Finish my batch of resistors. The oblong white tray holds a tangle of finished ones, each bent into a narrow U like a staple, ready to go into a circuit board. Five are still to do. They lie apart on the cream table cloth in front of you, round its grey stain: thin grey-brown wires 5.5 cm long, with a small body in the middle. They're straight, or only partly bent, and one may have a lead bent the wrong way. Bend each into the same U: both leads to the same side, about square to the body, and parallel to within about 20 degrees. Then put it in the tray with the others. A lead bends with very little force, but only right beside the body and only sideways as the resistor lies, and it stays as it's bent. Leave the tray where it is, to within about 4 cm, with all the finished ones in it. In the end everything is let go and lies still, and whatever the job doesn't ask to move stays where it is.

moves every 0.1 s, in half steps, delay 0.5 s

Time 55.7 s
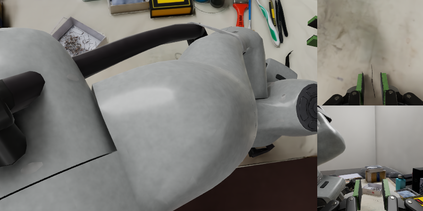C567 R573651354405472516517500599035e653614239 L540707339480590539593505537017e482569265

L504508502
L504508502
L504506502
L504504502
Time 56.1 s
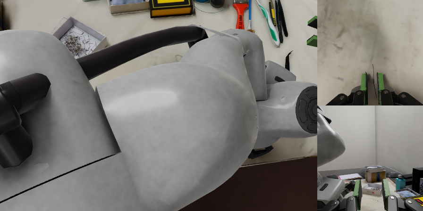C567 R573651354405472516517500599035e653614239 L540708339479590539593506537017e482570265

L504504502
L504504502
L504504502
L504504500
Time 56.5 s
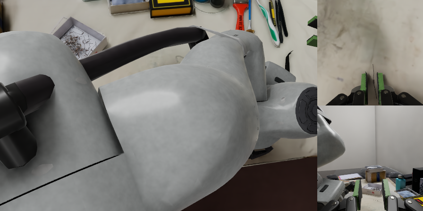C567 R573651354405472516517500599035e653614239 L540709339479590539593506537017e483570265

L502504500
hold
hold
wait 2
L498504498500498500486
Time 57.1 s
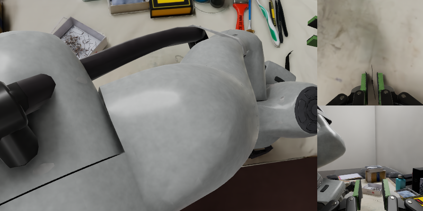C567 R573651354405472516517500599035e653614239 L541709339480590539593505537017e483570266

L498502498500498500486
L498504498500498500486
L498506498
L498506500
L498506500
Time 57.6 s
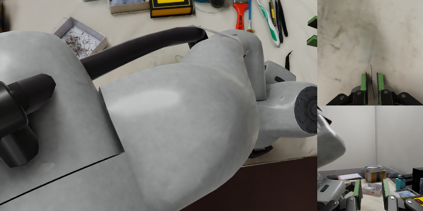C567 R573651354405472516517500599035e653614239 L541709339480590539593505537017e483570266

L498506500
L498508500500500500490
L498508500
L498508500
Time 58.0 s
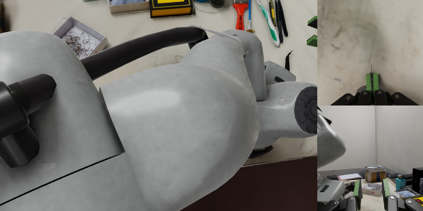C567 R573651354405472516517500599035e653614239 L541709339480590539593505537003e483570266

L500500500
L500492500
L502472502500504498500
L505450507501506494499
L508422515501512490499
L509394523502518486499
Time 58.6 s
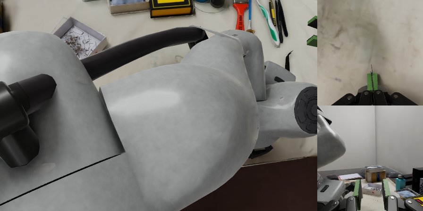C567 R573651354405472516517500599035e653614239 L541709339480590539593505537000e482570266

L501388524501520488499
L495382526502526486499
L491382523502528484499
L489388523502530482499
R496498500 L489390521502530482499
R492496501 L490392519502530482499
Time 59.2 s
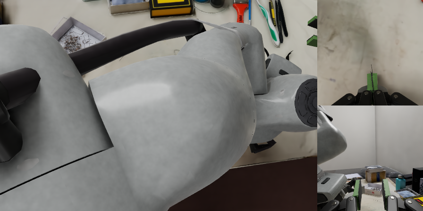C567 R573651354405472516517500599035e653614239 L545702342487591540594499533000e479567266

R482494502 L490396517504530484499
R473490505 L490398517504530484499
R465488506 L490404513504528486499
R461484507 L491410509502528486499
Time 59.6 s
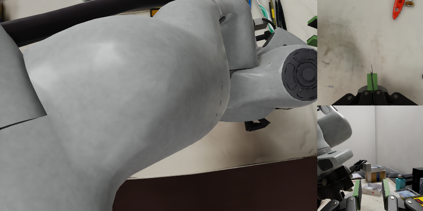C567 R573652355405472516517500599035e653614239 L548688348501591542597489522000e471560268

R459482509 L493414505502526486499
R461480509 L494416503500524486499
R463480508 L498416502500524486499
R463480508 L500414502500524486499
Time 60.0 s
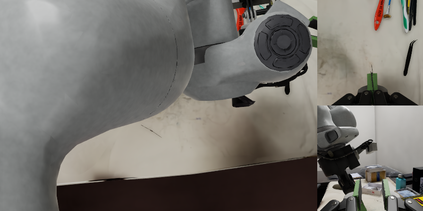C567 R570652355405473516517500599035e653614239 L549675354516589543597479508000e462555270

R469482506 L506412501500524486499
R475482507 L506416499501522488499
R483484506 L503432494501518490499
R489486507 L507440491501514492499
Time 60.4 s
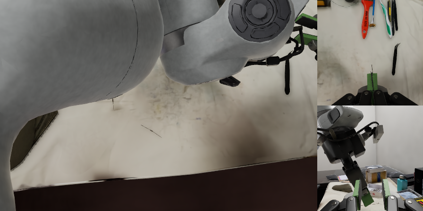C567 R565650356405473516516500599035e654613241 L551665357527587542596472498000e456552271

R493486505 L511448489501512494499
R493488505 L513452490502512496499
R493488505 L513452492502510496499
R493488505 L507460493502508498499
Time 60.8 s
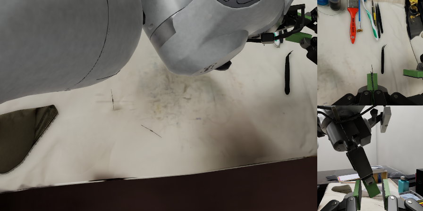C567 R562650356405474515516500599035e654613242 L553657359535585539594466490000e452551271

R495488505 L505464493502506500499
R496490503 L505466491500506500499
R498494504 L507466491500506500499
R500496502 L507468491500506502499
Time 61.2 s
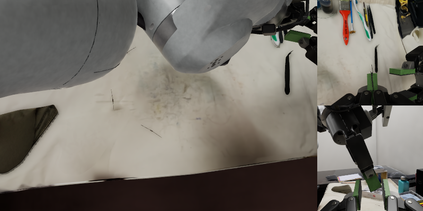C567 R562649356405474516516500599035e654613242 L556653359539584538592463487000e451550271

L505472491500506502499
L503474490
L501478492
L499480492
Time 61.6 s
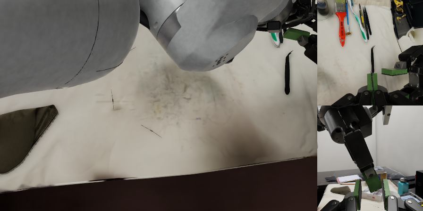C567 R561648356405473516516500599035e654613242 L558651359540583538591462486000e451550271

L497480494
L495480493
L495482493
R504502500 L495482493
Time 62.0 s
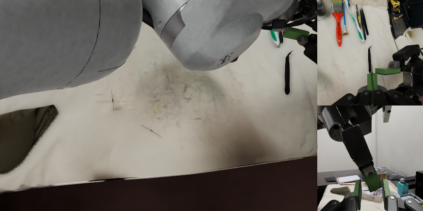C567 R561648356405473516517500599035e654614242 L560650359541583538591462486000e451550271

R504502500 L495482493
R504502500 L495484493
L495488495
L495494495
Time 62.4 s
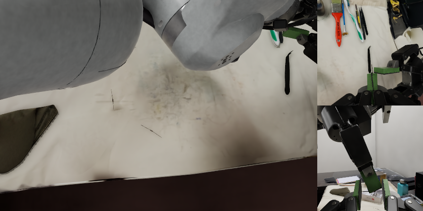C567 R561648357405472516517499599035e654614242 L560650359541583538591462485000e451550271

L494500497
L496504498
L496506498
L496506498
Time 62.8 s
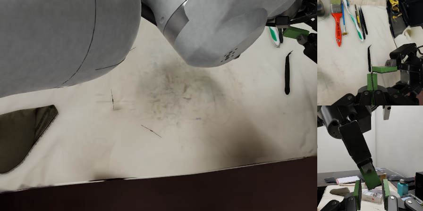C567 R561648357405472516517499599035e654614242 L560648358540584537591463484000e450550270

L498504498
hold
hold
hold
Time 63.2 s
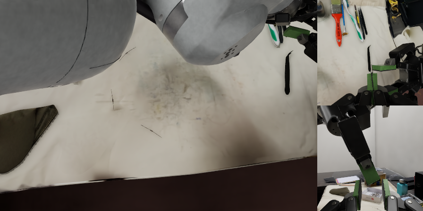C567 R561648357405472516517500599035e654614242 L559647358540584537591463484000e450550270

hold
R492502499
R486504500
R478508501
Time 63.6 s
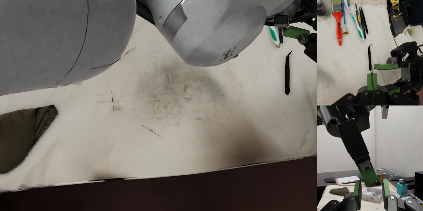C567 R561648357405472516517500599035e654615242 L559648358540584537592463484000e450550270

R471510503
R465512504
R461512505
R467510504
R469508504
R469508502
R472508501
R468508498
R468508496
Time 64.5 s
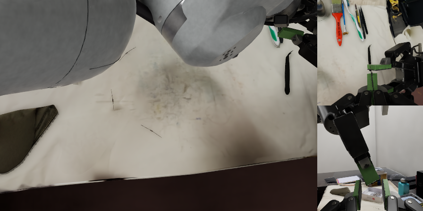C567 R558649357405472516516501599035e654615244 L559648358540584537592463484000e450550270

R470508496
R474506497
R478504499
R482504500
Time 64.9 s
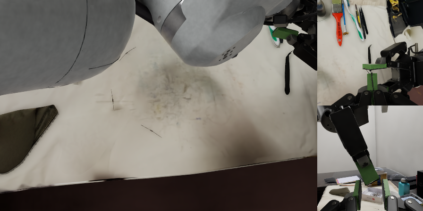C567 R556650358405472516516501599035e655616245 L559648358540584537591463484000e450550270

R484504500
R486504500
R486504500
R488502499
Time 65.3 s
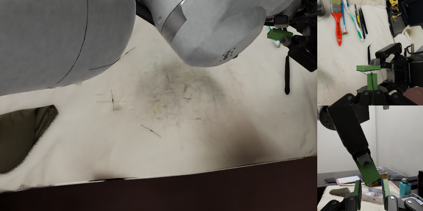C567 R554651357405472516516501599035e655617246 L559648358541584537591463484000e450550270

R490502499
R496500500
hold
hold
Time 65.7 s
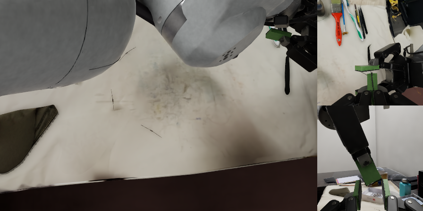C567 R554651358405472516516500599035e655617246 L559648358541584537591463484000e450550270

R502498500498502500476
R504498500498502500476
R504498500500502500477
R504498500500500500494
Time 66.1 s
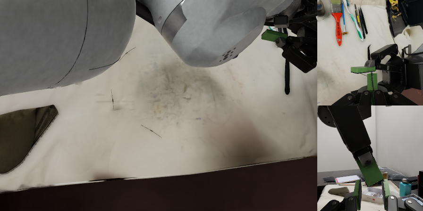C567 R552651357405472516516499599035e655617246 L559648358541584537591463484000e450550270

R504498500
R504498500
R504498498
R504498498
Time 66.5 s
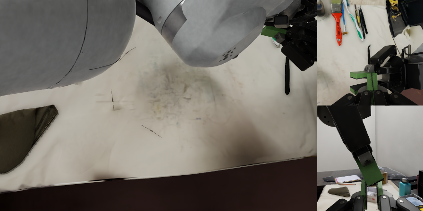C567 R552652357405472516517500599011e655617246 L559648358541584537591463484000e450550270

R502498498500500500533
R500498498500500500533
R500498498500500500532
R498498498500500500518
R498498498500498500505
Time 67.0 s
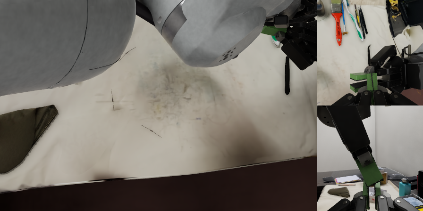C567 R552651358405472516517500599011e655617246 L559648358541584537591463484000e450550270

hold
hold
hold
hold
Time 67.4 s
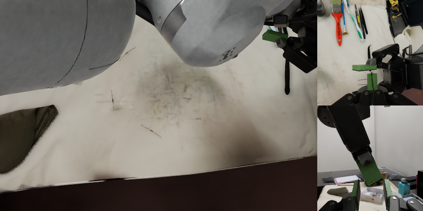C567 R553651358405472517518500598044e655617246 L559648358541584537591463484000e450550270

hold
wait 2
L496496500
L494494501
L477492503500498502499
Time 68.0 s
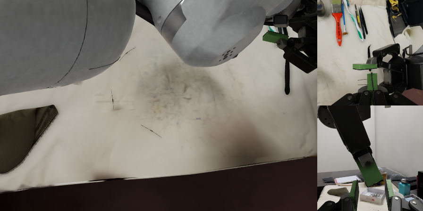C567 R553651357405472516517500599044e655617246 L559648358541584537591463484000e449550270

L461490505498496502499
R504502500 L437500506496494503499
R508500499 L415508506494492503499
R508500499 L419512504494494503499
R516496500 L413520504491492505499
R524494499 L411526505491492505499
R532492500 L406530509489492505499
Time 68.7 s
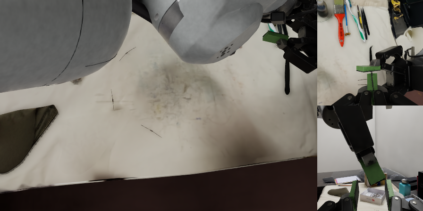C567 R553651357405472516517500599044e655617246 L556647359539584537592463486000e448549270

R532494500 L425524507494496503499
R534494500 L423524507493496505499
R534494500 L421524507493494505499
R534494498 L410528507491492505499
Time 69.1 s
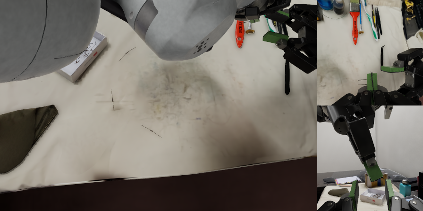C567 R553650357406471516517499599044e655617245 L543652361534587535594465494000e443548269

R530496500 L425522507494494503499
R526498499 L423522507494496503499
R522498501 L419524506492494503499
R522498501 L410528509491494505499
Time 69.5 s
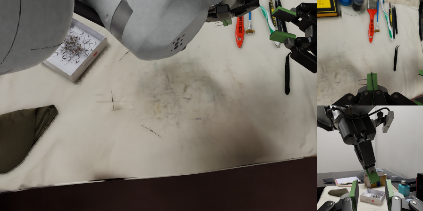C567 R556649357406471516517498599044e654616244 L533656363531589533595467499000e441547269

R520498500 L425520507494496503499
R516500502 L425520507494496503499
R514502502 L423522507494494503499
R512502501 L412526510492492503500
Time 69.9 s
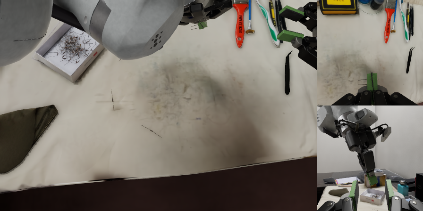C567 R559648356406471516517498598044e654615242 L522661364527591531595470506000e439547269

R512502501 L427520507494494503499
R512502501 L424520509494494503499
R512502501 L422522509494494503499
R508502499 L414526512492494503499
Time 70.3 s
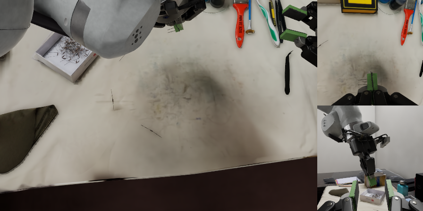C567 R560648356406471516517498599044e654615242 L509667366523593528595473513000e437546270

R504502498 L426522509494496503499
L426524511494496503499
L424526513494494503499
L415532516491492505499
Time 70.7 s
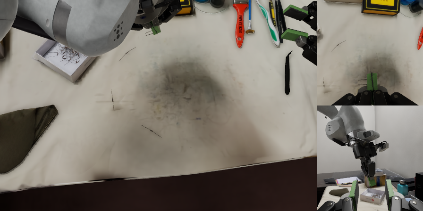C567 R561648357406472516517500599044e654614242 L498672368519595525595476519000e435546271

L428528515493494505499
L425532517493494505499
L423538521493494505499
L415544522493492507499
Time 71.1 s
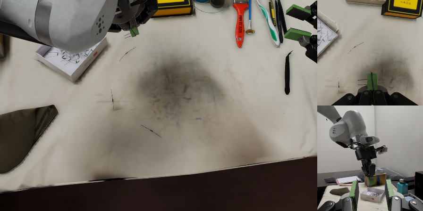C567 R561648357405472516517500599044e654614242 L487676369517596521595478524000e434546272

L427540521495494507499
L427542523493494507499
L425544523493494505499
L416548526491492507499
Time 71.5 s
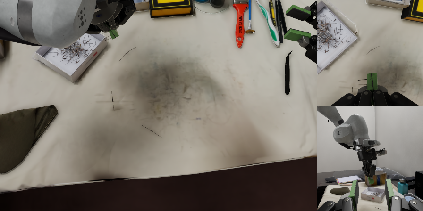C567 R561648357405473516517500599044e654614242 L478679370514597518594481529000e433547273

L434538526495496505499
L442544527495496505499
L454546527495498505499
L456550527497498506499
